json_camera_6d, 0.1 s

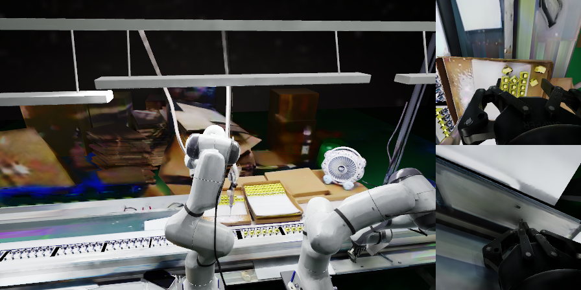R 739 622 1335, -1 92 40, -87 19 -46, 7. L -71 288 1559, 0 92 39, -13 -39 91, 88. Camera 1124, 0 -92 -40
{"right": {"position": [0.739, 0.622, 1.335], "rotation": [0.498, 0.352, -0.793, -0.867, 0.194, -0.459], "gripper": 0.007}, "left": {"position": [-0.071, 0.288, 1.559], "rotation": [-0.992, 0.052, -0.116, -0.127, -0.391, 0.911], "gripper": 0.088}}

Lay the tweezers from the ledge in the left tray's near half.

{"right": {"position": [0.739, 0.604, 1.318], "rotation": [0.501, 0.345, -0.794, -0.865, 0.192, -0.463], "gripper": 0.005}, "left": {"position": [-0.071, 0.288, 1.559], "rotation": [-0.992, 0.053, -0.115, -0.127, -0.391, 0.912], "gripper": 0.088}}
